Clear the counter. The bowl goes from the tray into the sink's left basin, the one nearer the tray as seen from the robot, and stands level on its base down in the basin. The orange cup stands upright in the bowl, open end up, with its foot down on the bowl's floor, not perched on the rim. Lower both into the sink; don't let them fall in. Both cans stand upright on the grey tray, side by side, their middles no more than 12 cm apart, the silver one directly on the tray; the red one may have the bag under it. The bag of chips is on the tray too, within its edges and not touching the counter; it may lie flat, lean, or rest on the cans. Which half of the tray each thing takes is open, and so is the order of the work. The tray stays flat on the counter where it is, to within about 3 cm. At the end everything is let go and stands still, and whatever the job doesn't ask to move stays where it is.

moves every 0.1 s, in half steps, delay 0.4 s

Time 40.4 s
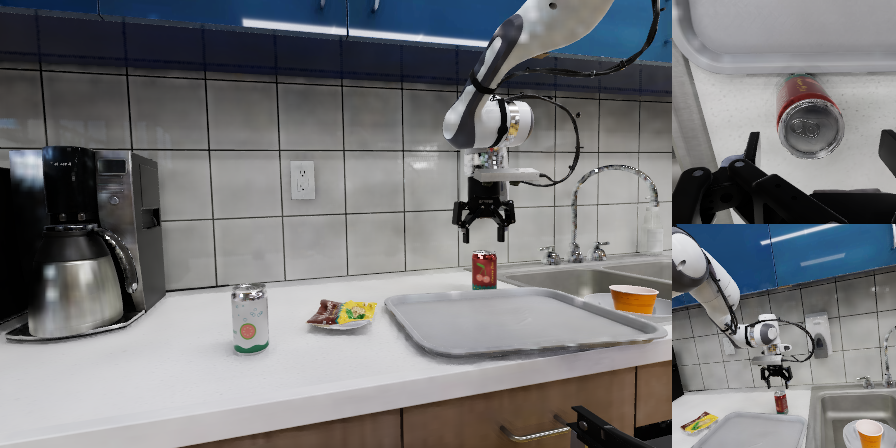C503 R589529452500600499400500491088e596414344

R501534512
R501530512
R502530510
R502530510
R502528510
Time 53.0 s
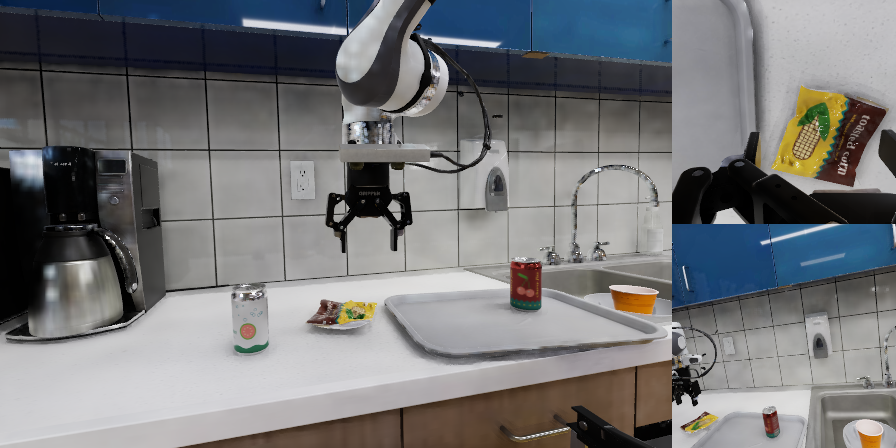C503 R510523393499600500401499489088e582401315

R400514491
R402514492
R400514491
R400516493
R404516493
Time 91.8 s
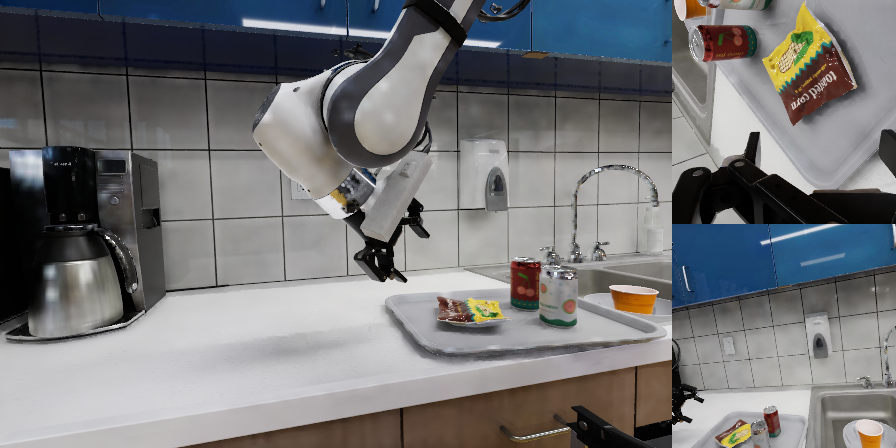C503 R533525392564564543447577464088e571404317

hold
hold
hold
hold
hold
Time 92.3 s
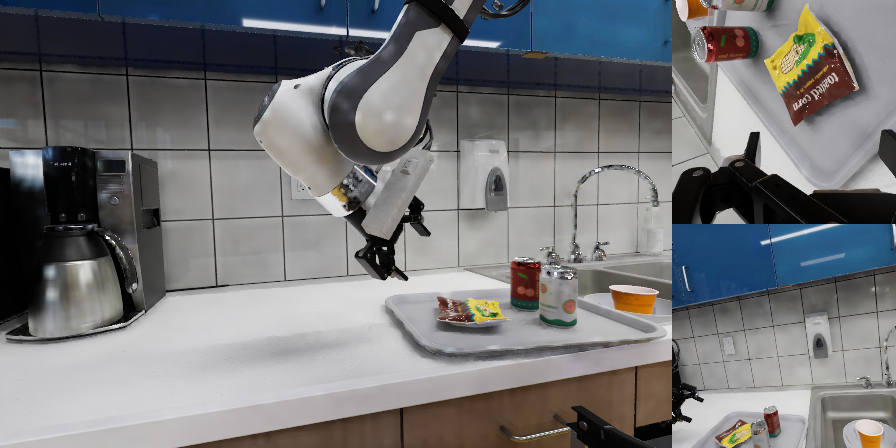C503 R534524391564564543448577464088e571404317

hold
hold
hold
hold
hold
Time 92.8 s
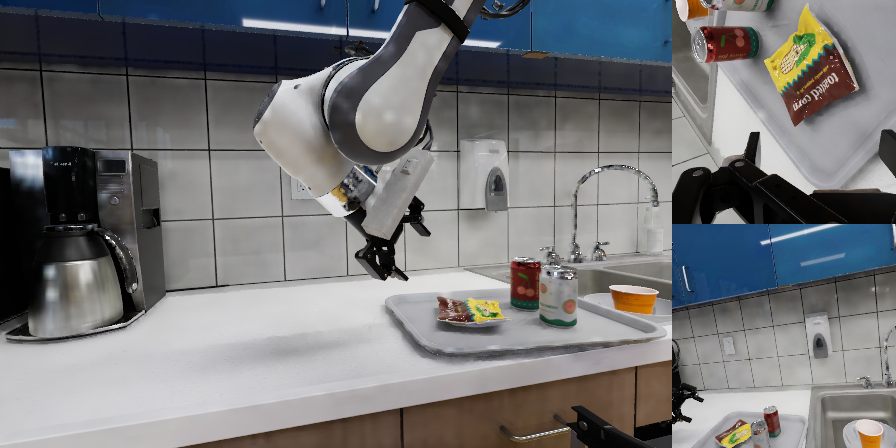C503 R534524391564564543448577464088e571404317

hold
hold
hold
hold
hold
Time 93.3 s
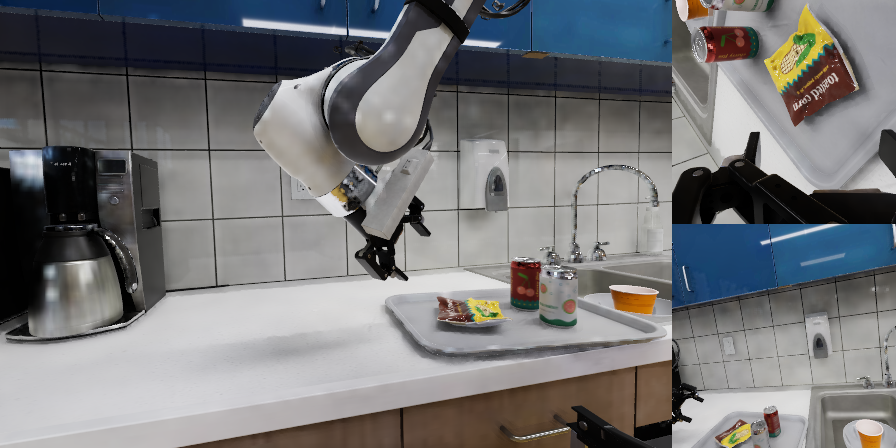C503 R534524391564564543448577464088e571404317

done
